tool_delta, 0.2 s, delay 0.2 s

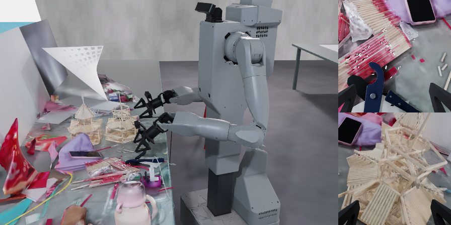R -187 725 2003, -88 34 -32, -42 -29 86, 89. L -170 785 1645, -75 66 -6, -16 -10 98, 89. Camera 881, 0 34 94, 100 0 0

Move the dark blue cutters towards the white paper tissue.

R499497500 L498483515505489507500
